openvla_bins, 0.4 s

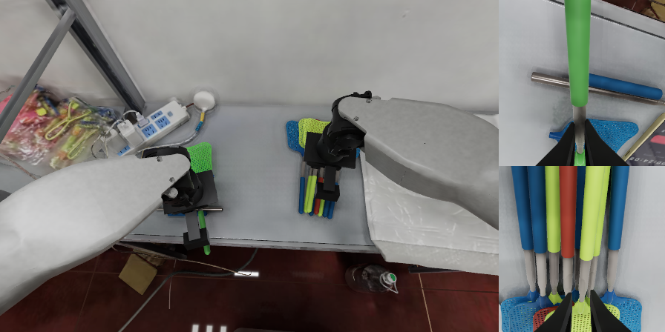R 171 -7 569, 6 31 95, -98 -15 11, 15. L -117 75 539, -2 30 95, -97 22 -9, 8. Base. Head 0 58. Camera 572, -2 -44 -90

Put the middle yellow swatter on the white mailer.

126 129 128 128 127 128 42 128 129 128 128 128 128 0 128 128 128 128 128
